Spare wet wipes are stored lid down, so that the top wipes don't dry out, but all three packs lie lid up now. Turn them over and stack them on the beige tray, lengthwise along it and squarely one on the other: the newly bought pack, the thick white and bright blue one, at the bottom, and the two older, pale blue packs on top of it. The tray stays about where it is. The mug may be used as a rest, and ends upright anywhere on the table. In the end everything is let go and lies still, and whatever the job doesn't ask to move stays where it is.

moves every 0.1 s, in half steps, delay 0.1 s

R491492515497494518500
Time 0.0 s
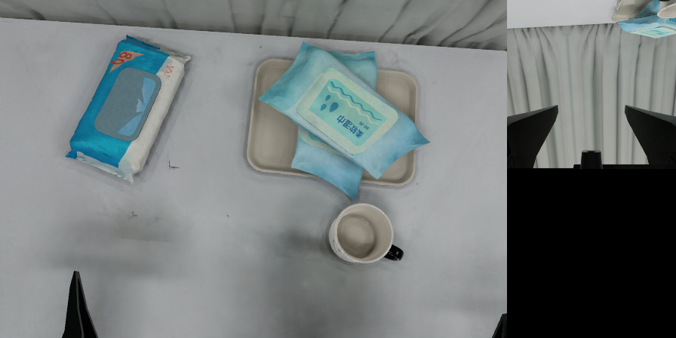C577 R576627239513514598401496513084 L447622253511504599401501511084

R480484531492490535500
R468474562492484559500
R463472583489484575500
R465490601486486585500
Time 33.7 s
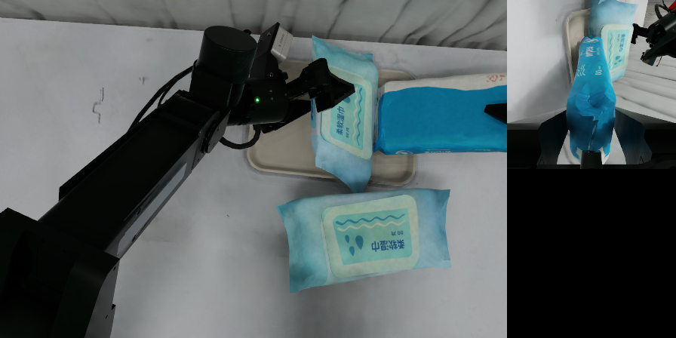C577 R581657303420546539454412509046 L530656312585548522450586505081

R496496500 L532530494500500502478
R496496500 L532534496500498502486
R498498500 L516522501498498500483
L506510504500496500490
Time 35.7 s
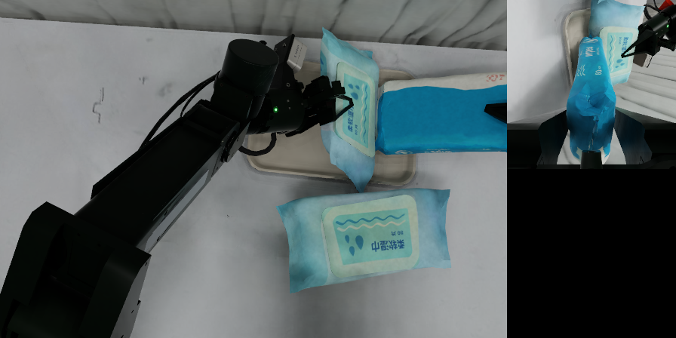C577 R581657303420545539454411509046 L535662311583550523448585504032

R512496499 L470466524
R508500501 L428450539
R510506499500502494490 L399438545
R498500500497502486490 L369430543535498516490
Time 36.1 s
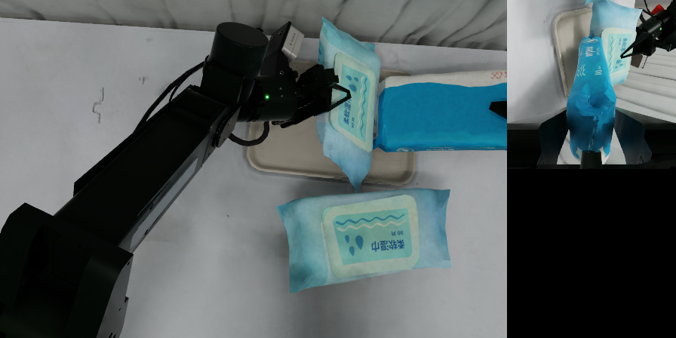C577 R580653303416538539462408507046 L531655312586547518451587506032

R490498501497504478490 L356430534570500529490
R460494507496504476490 L375442518597506550490
R435498512499504478490 L397456517612510563490
R417516517499506480490 L417470515613512575490
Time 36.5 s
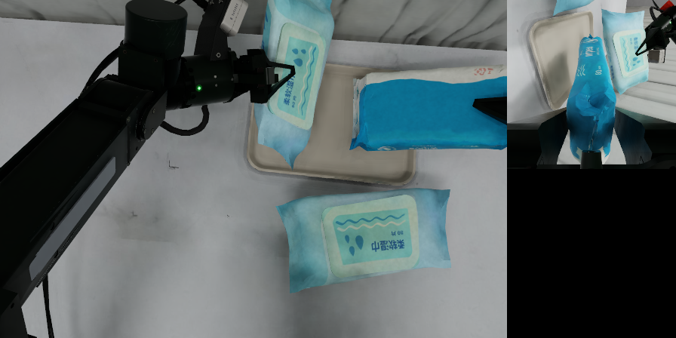C577 R570649302414536537464407508046 L511641315580549534441568543032

R415526522501510482490 L429476515610512583490
R420530527503514482490 L443484516602510586490
R422528535505516484490 L455486515598508586490
R444524540507518484490 L463488514596504582490
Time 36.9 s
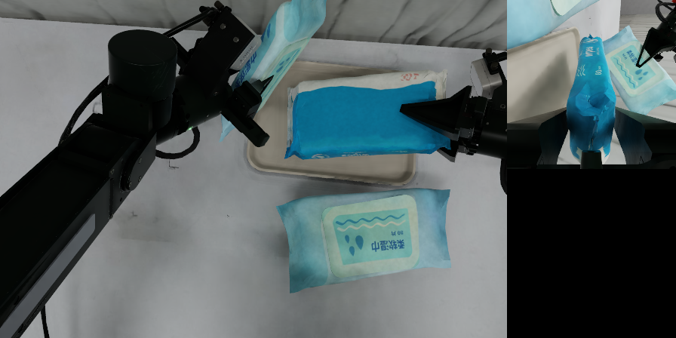C577 R547651301412534533467406509046 L506637313566550557435499576031

R467522540509520483490 L463488514597500580490
R505516542511522481490 L461482517601492580490
R527510542511522477490 L461476519603486577490
R539508542511522477490 L463470520599478576490
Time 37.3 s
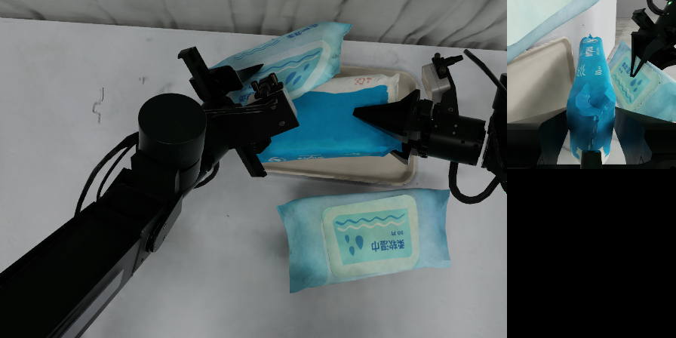C577 R535653301411532532469405510046 L506638311553537577459432561031

R539510540511520477490 L461472519595472572490
R539510540511520477490 L459476517578466561490
R539510538511520477490 L457478515563464550490
R532510534509518479490 L453478515538468528490
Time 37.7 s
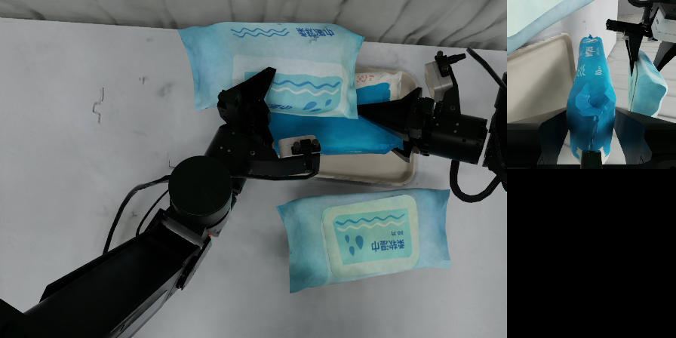C577 R537653302412533535468406509046 L508637310541509591492401514031

R522510525505514484490 L451482515519474511490
R513512517501510488490 L451488517506476502490
R511510511499506492490 L453496517502478500490
R507504508502504496490 L453498515500478500490
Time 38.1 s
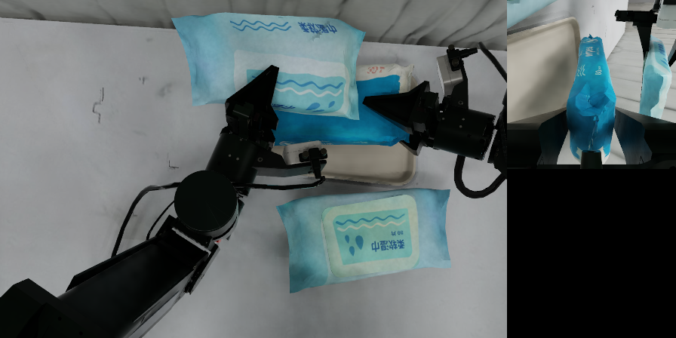C577 R539654305416538540463408509046 L508634311539501592500400501031

R502504502 L453498515500478500490
R502506500 L459498513500480500490
R502504500 L473496510502486500490
L486494503502494500490
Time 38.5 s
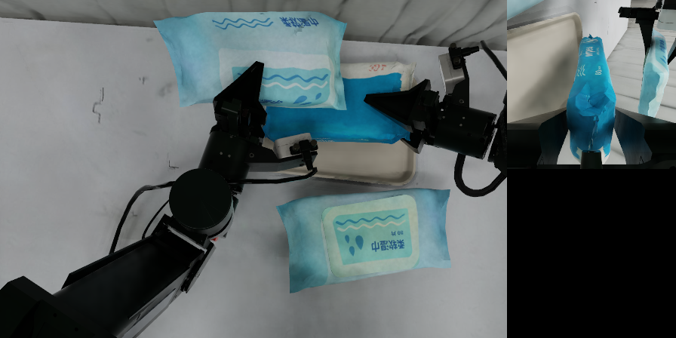C577 R540654306418539541461408508046 L503635312531502595500400501031

L496496500
hold
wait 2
R498516500500498500490
R498534500500496500490
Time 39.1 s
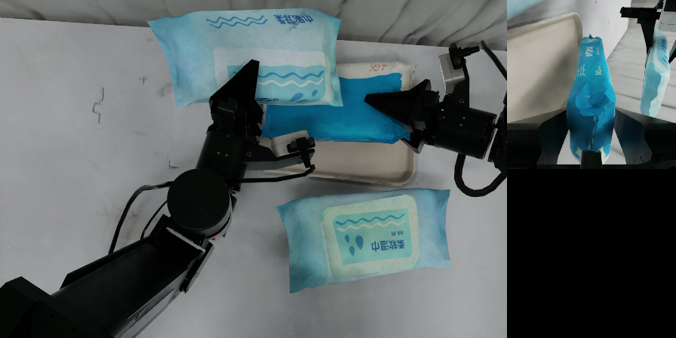C577 R540654306418539542461408508046 L502634313530501595500400501031

R498538500500496500506
R498532498
R496516500502498500514
R498514500502498500513
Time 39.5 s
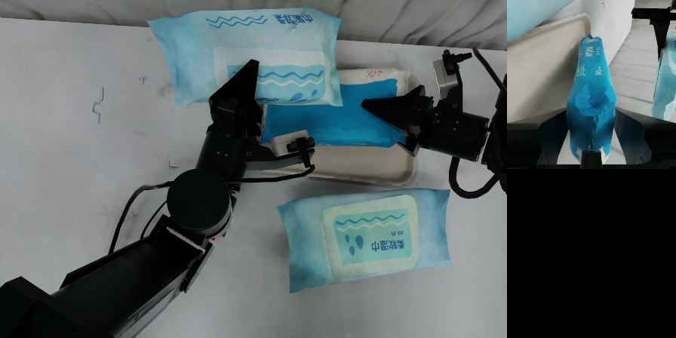C577 R540659306417539541461408508048 L502634313530501595500400501031

R502540498497500478525
R506568498491502456517
R512574495489502455519
R517564491488502463510
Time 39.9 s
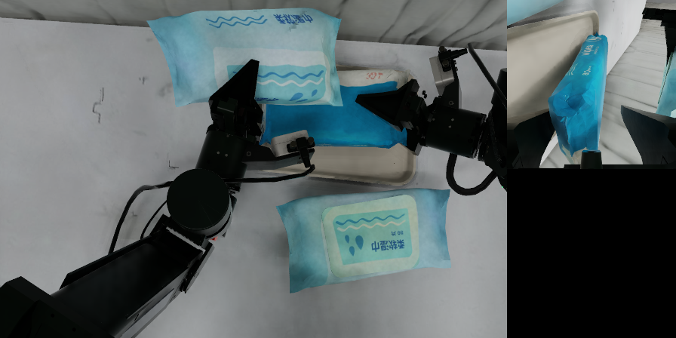C577 R540661307421546541451413505076 L502634313530501595500400501031

R541546487488502477505
R561534486491502485500
R583522485493508490500
R593512482491514493500
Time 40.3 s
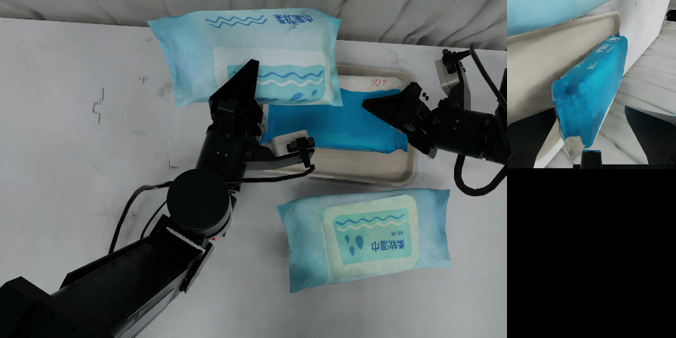C577 R547664306427555540443418507084 L502634313530501595500400501031

R557462486499506510500
R522418493506498526500
R480402495509486548495
R456404497510478563495
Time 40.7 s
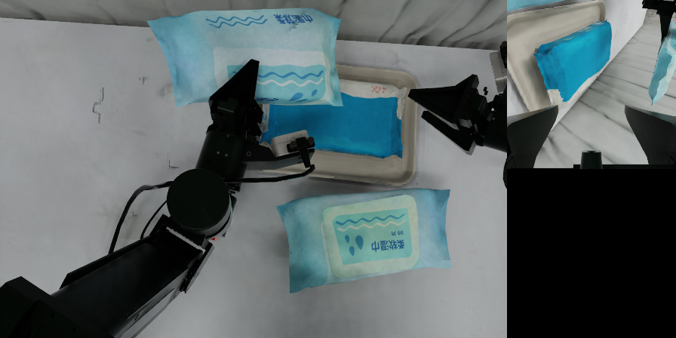C577 R556654306423546545451413504084 L502634313530501595500400501031

R442440498506478556500
R438474502499484542500
R436502504492490529500
R440508508491496523500
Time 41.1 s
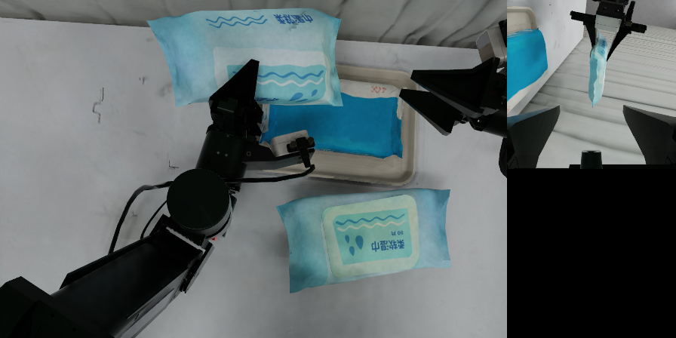C577 R547635305406510534486402488080 L502634313530501595500400501031

R447514512491500517505
R447516514491502515505
R469520514489506509500
R489522515488510505500
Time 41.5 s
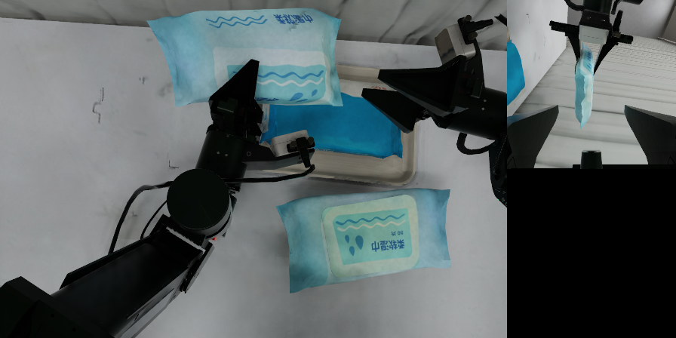C577 R535633304403497526499401486083 L502634313530501595500400501031

R505524518488512503500
R505528518488512501500
R505530518488512501500
R505530518488512501500
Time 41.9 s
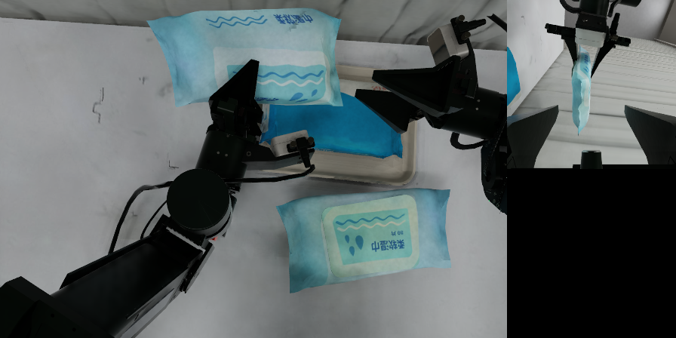C577 R533632304403496525501401486083 L502634313530501595500400501031

R505522514492510501500
R503512508496506500500
R500506506
R500504502
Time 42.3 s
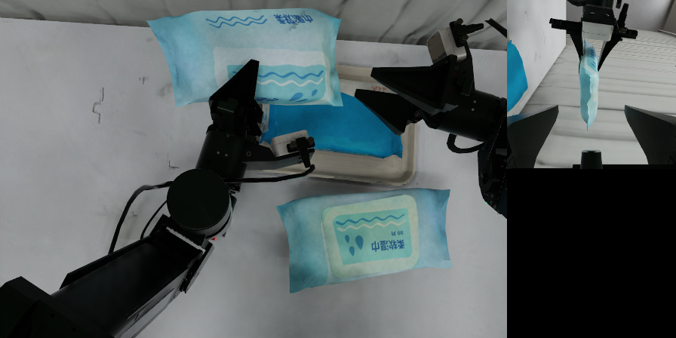C577 R534635306404497529500401490083 L502634313530501595500400501030

hold
hold
hold
R478496507490500501500 L500498500488500501490
R457494515480502499500 L500498500474500500490
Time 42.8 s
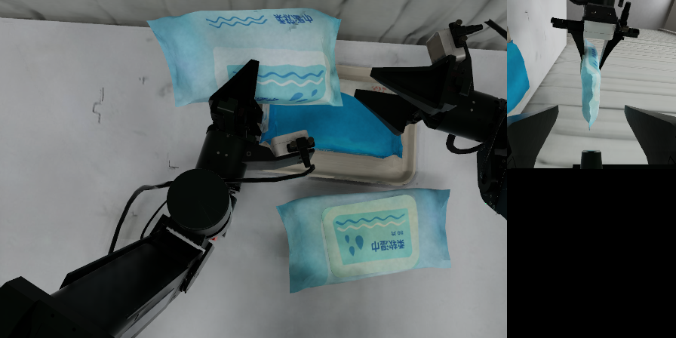C577 R534636306405497530500400491083 L502634313530502595501400502030

R429492523480500499494 L500498500478500499490
R415488526488500499494 L500502502488500499490
R421490525496500500481 L500508500
R431500523496500500484 L500504500
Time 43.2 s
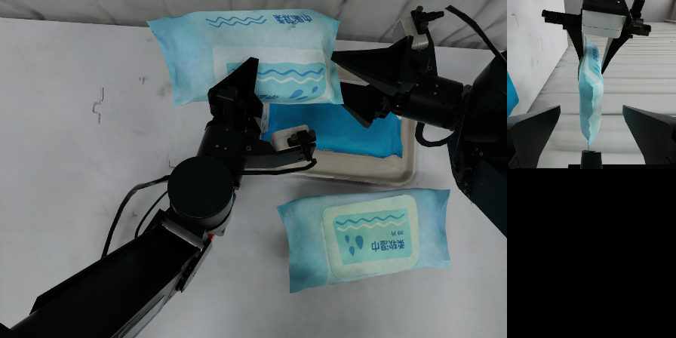C577 R523635310405500530500400500078 L502634312529510595501401511030

R449502517496500500476
R459498517498502500484
R477500510498502500460
R490502505498500500460
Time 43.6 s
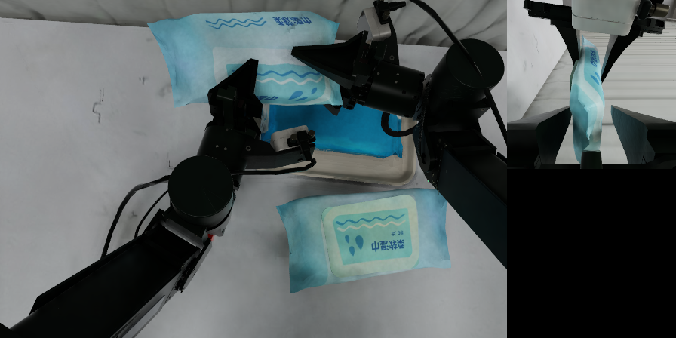C577 R512635313405501531500400502043 L502634312529512595501401512030

R498500500500500500464
R500498500500500500469
R500498500500500500470
R498498500500498500470
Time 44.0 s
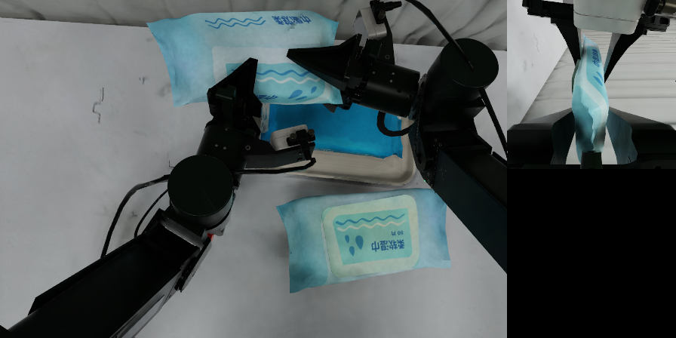C577 R511635314405501531500400503030 L502634313529512595500401512030

L502500500502500500514
L500500498502500500506
L499498492500500500521
L497504486498500502513
L494506472494500502526
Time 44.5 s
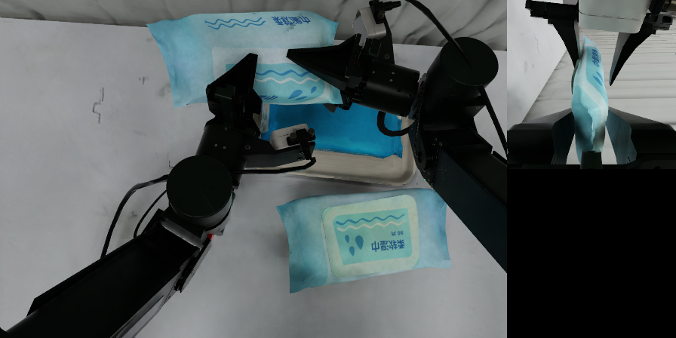C577 R511635313405501530500400504030 L502633312529510595500401511047

R500496502 L490510465490500505518
R502496506 L479512451484502507519
R507496510504506500490 L470518444478504507510
R530498502504508496490 L460526416477522510510
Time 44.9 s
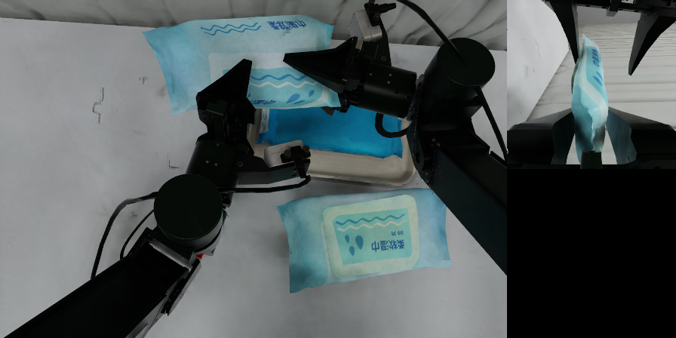C577 R510636313404501529500400504030 L500630306531513594501401513075

R554502492503508490490 L453538391479538511505
R587508476501508484490 L462570380485560513500
R606504467507506480490 L478596377489574513500
R598516464507502482490 L492600374495584510500
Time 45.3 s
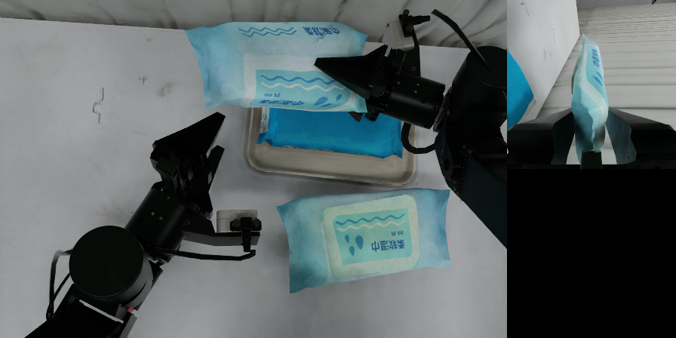C577 R523641313409511539491401507030 L492631288554517583508401515081

R582532463505498484490 L504592371498586506500
R554532466503494490490 L530592374498582504495
R534522470504492494490 L550592374496578502495
R509496477506490502490 L550576401494558502495
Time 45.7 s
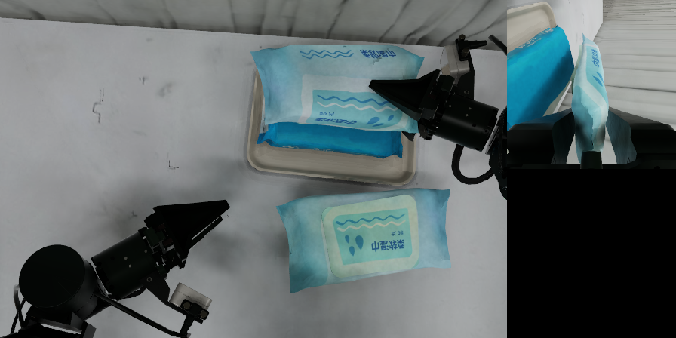C577 R541651310414523545479403509030 L494644267587515546515401503079

R493484478506488506490 L539562423492542503500
R483476483507486510490 L519542457490520503500
R483472483507486510490 L504534474486508505500
R483472483505486510490 L497530482484502505500
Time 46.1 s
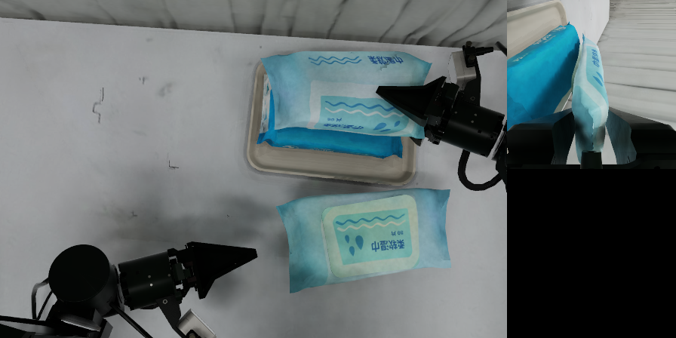C577 R543653309415525546476403509030 L501650257596513525515401495076

R483472483505486510490 L497532482482500505500
R483474485505488510490 L497532482480500505500
R487476487505490508490 L495530482480500505500
R491482493502494506490 L495526488484500505500
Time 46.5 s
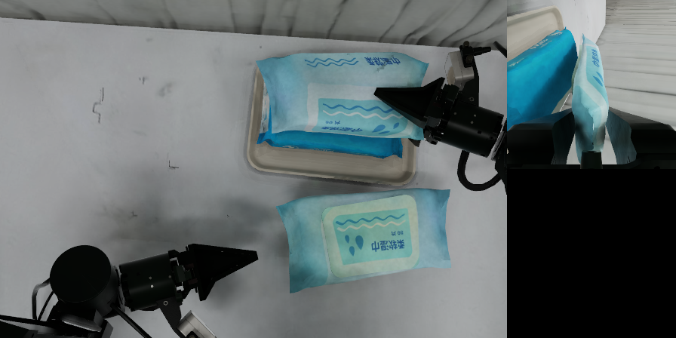C577 R541651308413523543478403507030 L501651256596514524515401497076

R498492496 L497516492490500503500
L498508496
L498504498
hold
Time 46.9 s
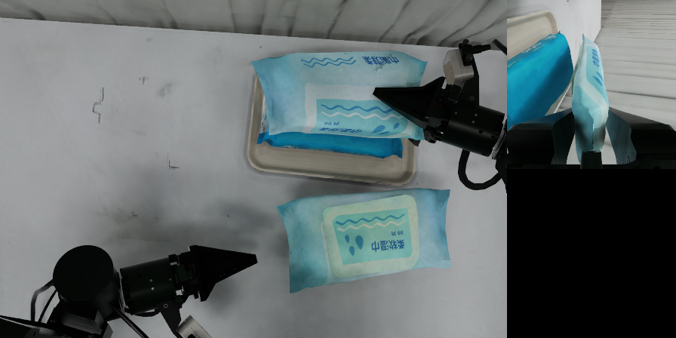C577 R541649307412521542480402506030 L501653255596517524517401502076

hold
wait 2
R502516498502502500490 L528504506498506498500
R504532496504504500490 L557510514498514498500
R504536498 L584510521498520496491
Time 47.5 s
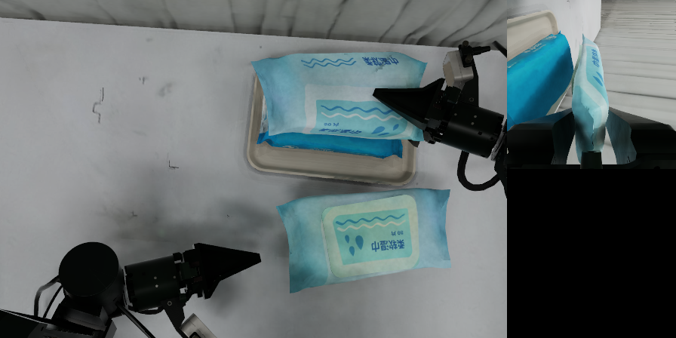C577 R541649307412520542480402505030 L502654255596517522517401502076

R504534502 L592508524496520494491
R504522504500502498514 L588506520494518496485
R502516504500502498511 L577504517494516498490
R500514504499504484522 L555500512496510498479
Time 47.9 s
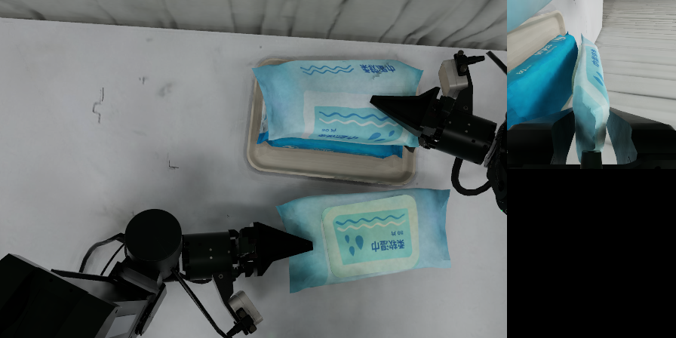C577 R541653306411519543481402503035 L520655259599514507513401501061

R500520506496506470513 L537500508496508500484
R496524506491508449522 L518492505498504496471
R494526506490508433515 L510486501499502492479
R496530502488504435522 L506482500501502492463
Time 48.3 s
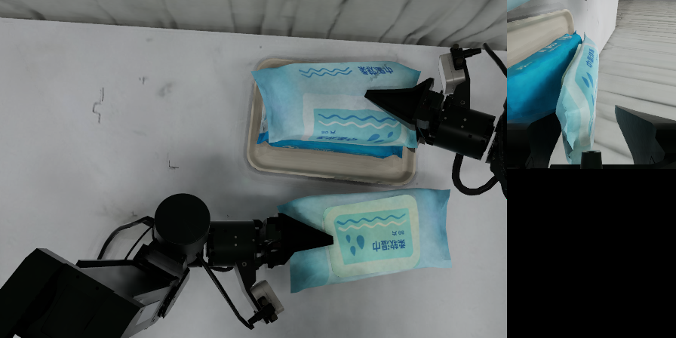C577 R539653307416534543464407504063 L526656261599513502513401504034

R502532498486502445515 L506480500506502494468
R530534492488504465508 L506480500508502495469
R553528488493506478500 L506480502508502495469
R572524491495506486500 L498452504508502493469
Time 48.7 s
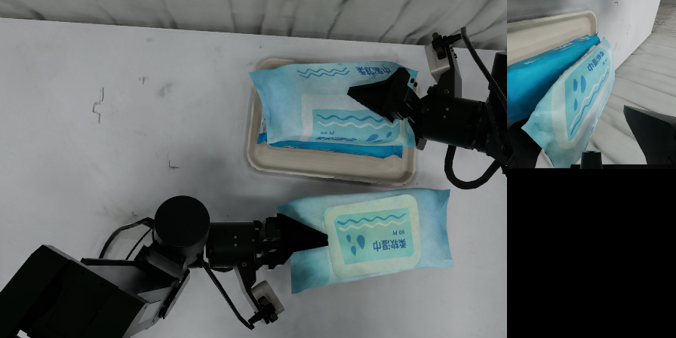C577 R539654307426554540444418507081 L526656261599513503513401506031

R578520491495506488500 L492424507510502493490
R585516488495512490500 L472392528486498495490
R597512486495520492500 L453380545462494496490
R610494469493532492500 L446396562418484497490
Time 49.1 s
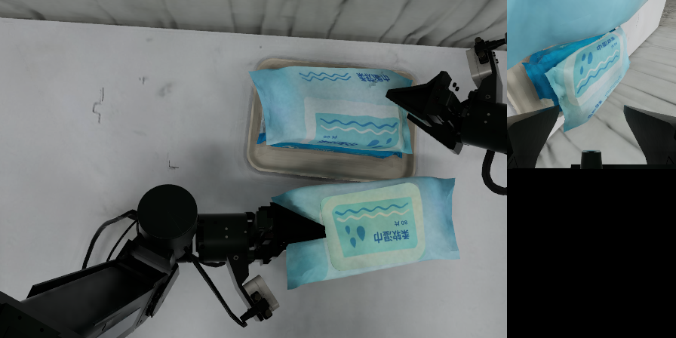C577 R553654306429555544443418508081 L522643264599512504512401513030

R615488450491540491500 L450418569390478499490
R591488450489538491500 L462444567369476497490
R567496459489532491500 L468450564367476493490
R536514474487520491500 L478456562369476487490
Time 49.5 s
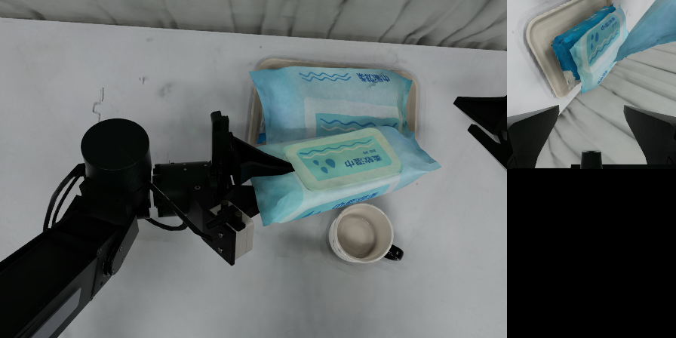C577 R569646299438553558446418517081 L513630278598517511504432573030

R525526486485512491500 L484458563369476485490
R518532493485510491500 L496472560368480481490
R518534493485508491500 L506480558370484478490
R516534493487508491500 L512486555370490478490
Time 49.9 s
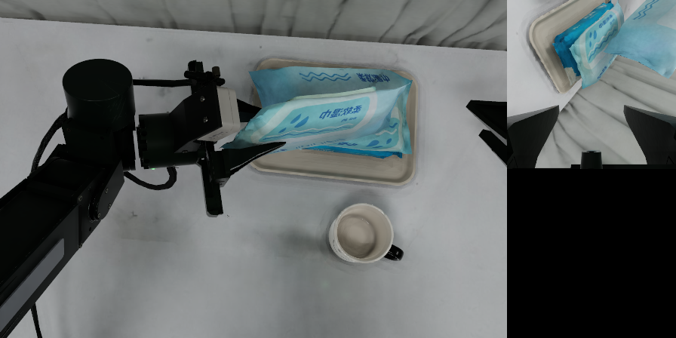C577 R571644297440553560446418519081 L510627291597521514483510598030

R516534493487508491500 L514486555370494478490
R512528493489506493500 L516490553368498481490
R508522493492504497500 L518494553369500483490
R504512496 L524510555377504486490
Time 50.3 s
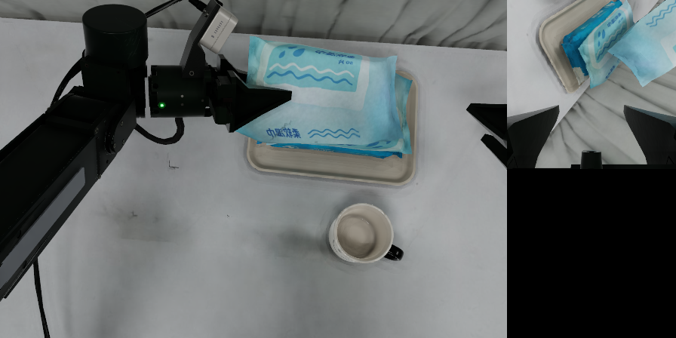C577 R572647297443557559444420524081 L512630304598520506480581555030

R502506498 L528524556387506487490
R502502500 L530536532431506490490
L531536508471508492490
L526506496499510492490
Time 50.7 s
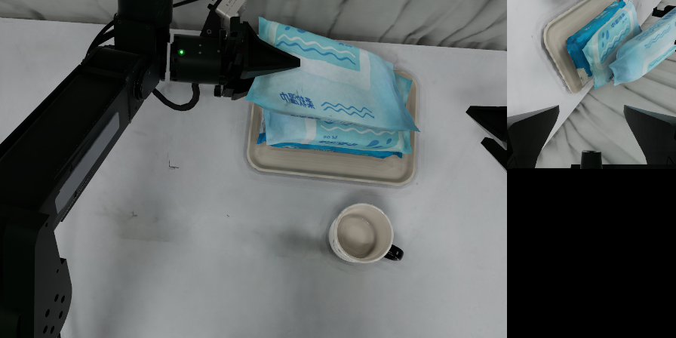C577 R573648296444559559444421526081 L516639314598519498481598500030

L516480497507508491490
L506476498507506491490
L500476500507506491490
L500476498508506493490
